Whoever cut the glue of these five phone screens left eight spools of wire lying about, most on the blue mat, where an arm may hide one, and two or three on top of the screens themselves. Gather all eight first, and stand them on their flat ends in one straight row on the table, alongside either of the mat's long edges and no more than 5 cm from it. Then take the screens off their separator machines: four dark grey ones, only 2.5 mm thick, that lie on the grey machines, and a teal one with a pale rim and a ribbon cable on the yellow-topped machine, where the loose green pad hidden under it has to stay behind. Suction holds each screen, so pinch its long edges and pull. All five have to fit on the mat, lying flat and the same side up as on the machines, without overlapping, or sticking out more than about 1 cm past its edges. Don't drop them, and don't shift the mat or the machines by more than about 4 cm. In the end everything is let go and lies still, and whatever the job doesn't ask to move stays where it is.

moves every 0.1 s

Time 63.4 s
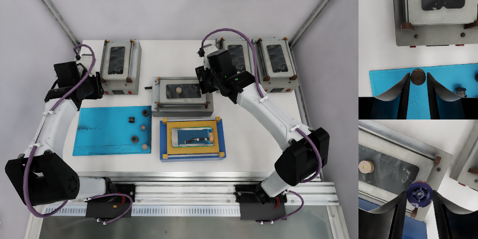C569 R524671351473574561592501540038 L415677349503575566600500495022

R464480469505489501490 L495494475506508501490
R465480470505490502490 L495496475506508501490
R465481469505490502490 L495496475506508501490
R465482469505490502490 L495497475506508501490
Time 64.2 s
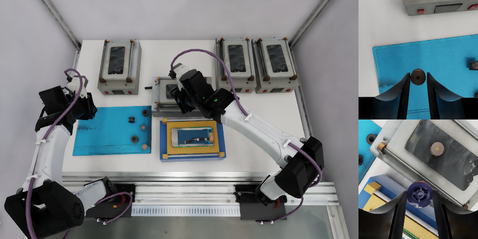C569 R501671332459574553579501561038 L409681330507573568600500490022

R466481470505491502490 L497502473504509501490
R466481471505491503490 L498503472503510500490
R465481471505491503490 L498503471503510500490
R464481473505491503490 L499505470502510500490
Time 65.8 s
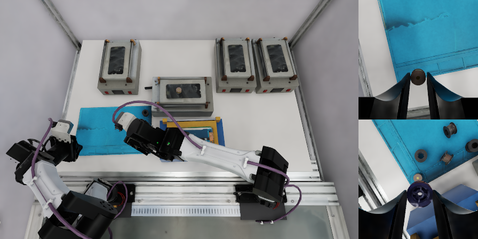C569 R460679295441574531547500588038 L394691294511573567598503480022

R459510474503487504490 L510507478503511496490
R460510475503487504490 L511508480503510496490
R460510476503488505490 L511508482504509496490
R464511478503490505490 L512508485504509496490
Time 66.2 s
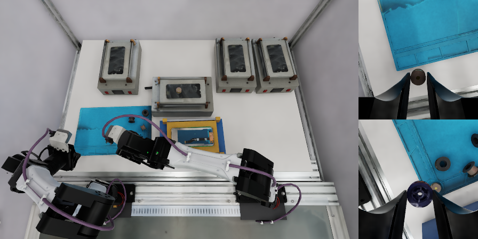C569 R451687288438574525538501593038 L393695286513574566597503477022

R466512480503491505490 L512508487505508496490
R470512483503493505490 L512507490505508497490
R472512486503494505490 L511507492505507497490
R476512489503495505490 L512508494505506496490
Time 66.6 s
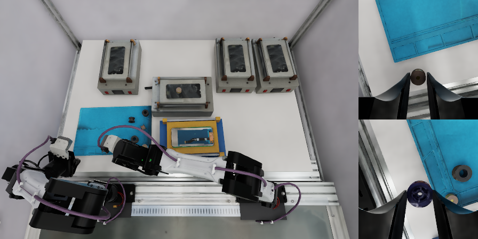C569 R446695283436574522533501594038 L391699281515575565597504474022

R479512492503496505490 L512508497505505496490
R484506494503496504490 L513505500506504496490
R488508495503497503490 L512503503506504496490
R491510495502497502490 L509502504506503497490
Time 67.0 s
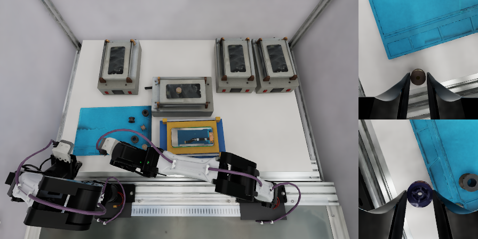C569 R442698282434572522532501595038 L392702279517574565596502472022

R493512494502497501490 L509502505506503497490
R495513494502497500490 L509502505506502497490
R495512494502497500490 L509501506506502497490
R495510494502497501490 L508501507506502497490
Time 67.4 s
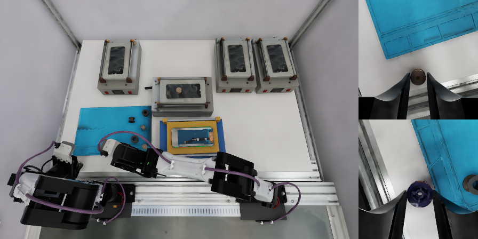C569 R442701282434572522532501595038 L392704279517574565596502472022

R495507495502497501490 L508499507506502497490
R496508495502497501490 L508500507506501497490
R495509495502497500490 L508500507505501497490
R495508495502497500490 L509500506505501496490
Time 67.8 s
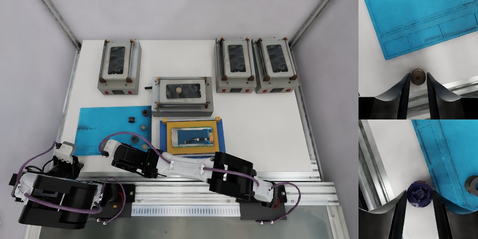C569 R442703282433571522532501595038 L392705279517574565596503471022

R496507495501497500490 L509498506505501496490
R496504495501497500490 L509497506505501496490
R496501495502497501490 L510496506505501496490
R496500495502497501490 L510496506505501496490
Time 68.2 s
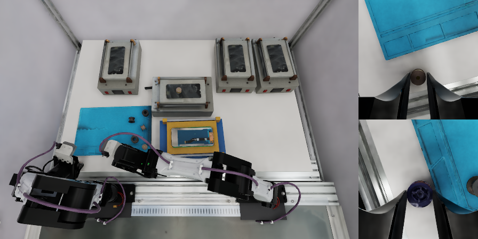C569 R442705282433571522532501595038 L392706279517574565596503471022

R496500495502497500490 L510496506505501496490
R497500495 L510496505505501496490
R498500497 L508496504504501497490
R498499499 L507497502502501497490
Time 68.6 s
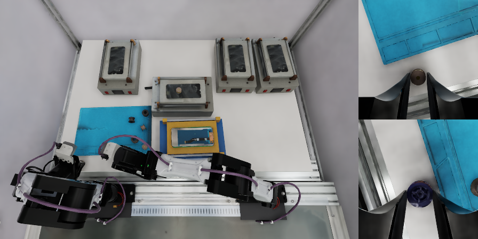C569 R441705281433571521529500596038 L394705280519571568596502471022

R498498501 L504498501
R498498501
R498497501
R498497501
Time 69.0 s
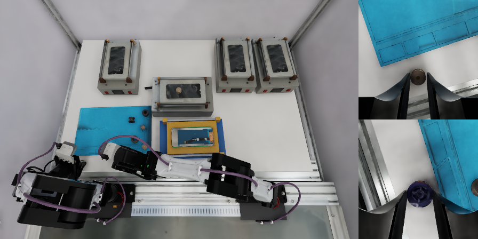C569 R441706281433572521529499596038 L395705281521570568596500471022

R498497501 L498500500
R499497501 L498500500
L498500500
L498500500
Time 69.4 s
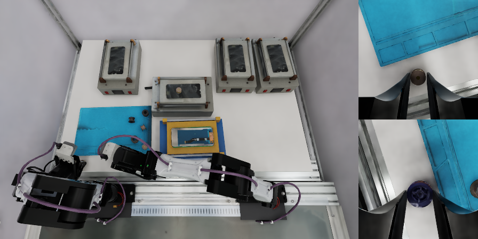C569 R441705281433571521529499596038 L395705281521570568596500471022

L498500500
L498500500
L498500500
R501500500500501500516 L498500500500500501523
R501500500500501500516 L498500500500500501523
R501496500500501501515 L498497500500500501522
R501492500 L498495500
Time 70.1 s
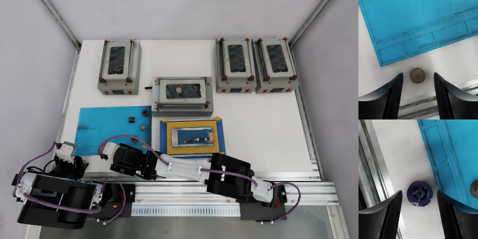C569 R441705281433571521529499596052 L395705281521570568596500471044

R501479500500500502500 L498488500501500501500
R501467501500500503500 L498481500502500500500
R506455507500501503500 L503473503503501500500
R510443513501502503500 L510470506503501500500
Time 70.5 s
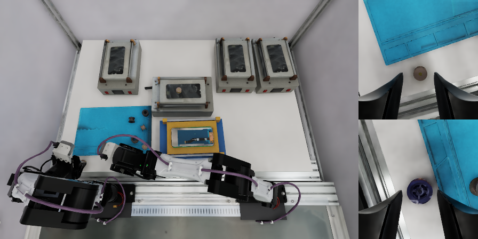C569 R442703280434573521529499596052 L394701281520570568595502470044

R516437522501505504500 L521473510504503498500
R521438528501506503500 L529478515504505497500
R528447535501508502500 L535484518505508494500
R532457536500509500500 L536489519505509493500
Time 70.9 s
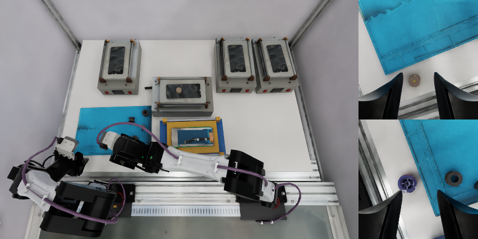C569 R446690288434571525535499594052 L400694285523568569593506463044

R534464535500508500500 L538495518505509492500
R534466533500508500500 L539499518505509491500
R534465533500508501500 L539501517506509491500
R535466532501508501500 L536500518506509493500
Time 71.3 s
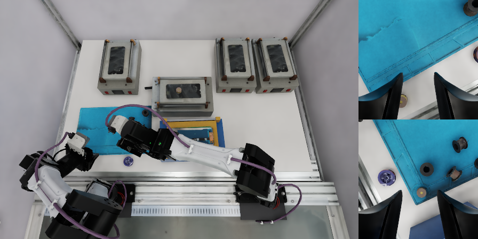C569 R454683298438572530543499590052 L411693290536564568587502451044

R536467532501508501500 L534500519507509493500
R536469532501508501500 L533500520507509493500
R537473532501507501500 L532500521508509493500
R538475532500507501500 L531500521508509493500
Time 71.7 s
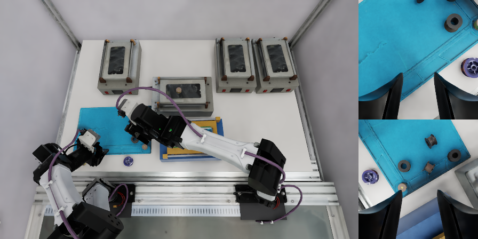C569 R463677309440572536551500586052 L421693295547559566580502440044

R538477532501507501500 L531499522508509492500
R539479531501507500500 L530498522508509492500
R538482530501507500500 L529497523507509493500
R538484530500507500500 L528498522507508493500
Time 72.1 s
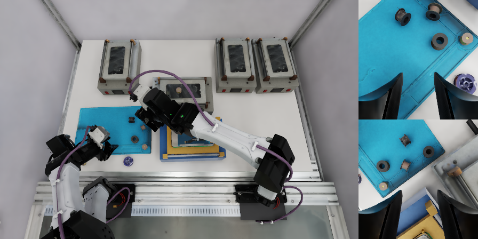C569 R472673320444572541558499581052 L431694300558553562572502431044

R538486531500507500500 L526498521507508493500
R538486531501507501500 L525499520506507492500
R536484530501506501500 L524498520506507493500
R534483528502506502500 L524498519506507493500
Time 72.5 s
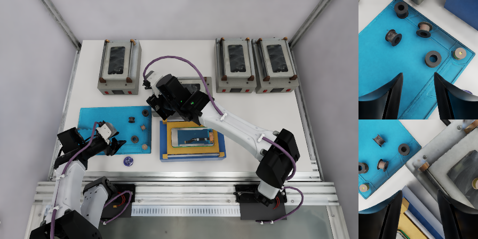C569 R483673331448573545565500576052 L439694304567547558565500424044

R532483526502505502500 L522497519506507494500
R530482525502505502500 L521497518506507494500
R527481523502504502500 L520497517506506495500
R525481522503503502500 L519496515506506495500
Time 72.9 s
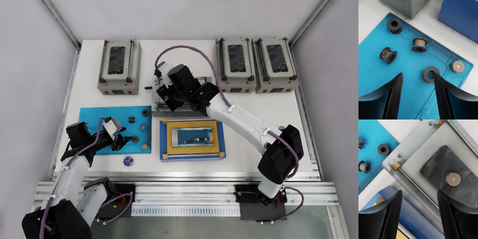C569 R491673339452573548570500571052 L445695309573543553559499419044

R522480520503502502500 L517496514506504496500
R519483517503501502500 L515495513505503496500
R515485512 L512496510505502497500
R512487510 L510497508504501498500
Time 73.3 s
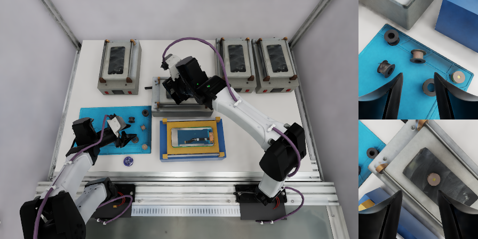C569 R496671345452572550572500569052 L450694311576540551556499417044

R511488508 L508498507503500498500
R510488508 L508499506
R509489508501500501500 L506500506
R509491507 L505501505
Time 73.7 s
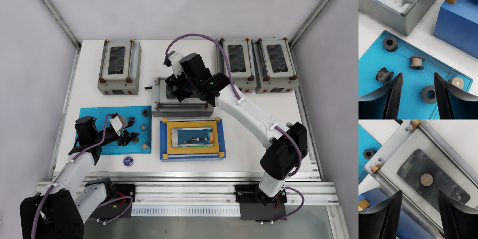C569 R498669347452572551572500569052 L452694313578537550554499416044

R509493507 L504501506
R510496507 L504502506
R509498506 L502503506
R507498505 L500503505
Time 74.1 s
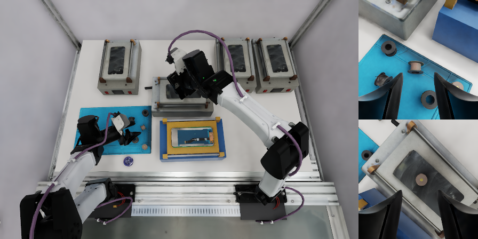C569 R500668349452571551572500569052 L454693313579537550554499416044

R504499503 L498503504501498501500
R503500501 L498503503
R503501501 L498502503
R503501501 L498501503502498502500
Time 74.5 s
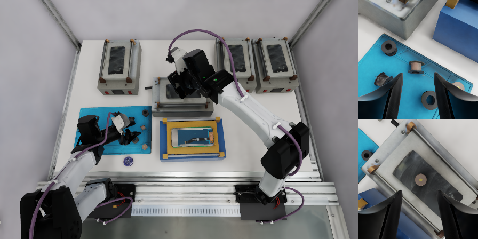C569 R500668349451571551572500569052 L454694314578537550554498416044

R503501501 L498501503502498502500
R502501501 L499501502
hold
hold
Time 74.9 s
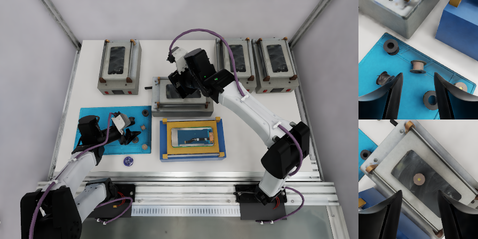C569 R501668349451571551572500570052 L453694314577538551555500417044

hold
hold
hold
hold
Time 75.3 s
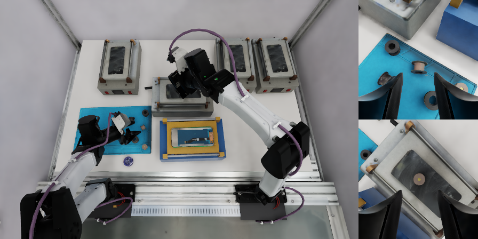C569 R501668349451571551572500570052 L453694314577538552556501417044

R499503501500500500494 L501502500
R498506502500500500494 L503504501
R495512505 L506509504500501499500
R492518507 L509515507499502499500
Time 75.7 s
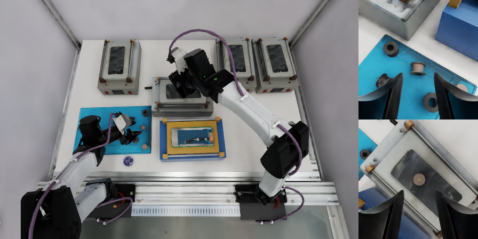C569 R500669349452572550572500570047 L455695315578537551555501416044

R492516507 L507513507
R492515507 L506511508501501500500
R493513506 L504509508
R494512506 L504506509504501500500
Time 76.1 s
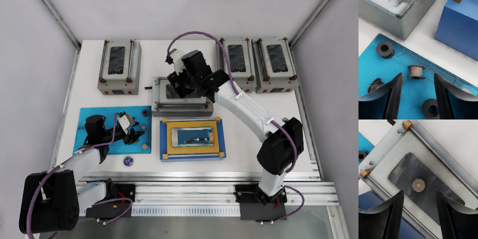C569 R499673351452572550572500570047 L457700316579538549553499415044

R495514504 L502509507
R497516503 L501508506
R497517502 L501507505
R497514502 L501505504
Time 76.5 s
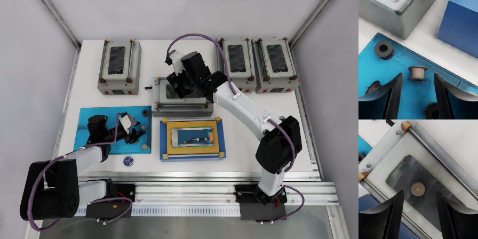C569 R498676352451571550572500570047 L458702317579537549553499415044

R497514502 L501506503
R498514502 L501507503
R499513501 L501507503
R499511500 L500505502
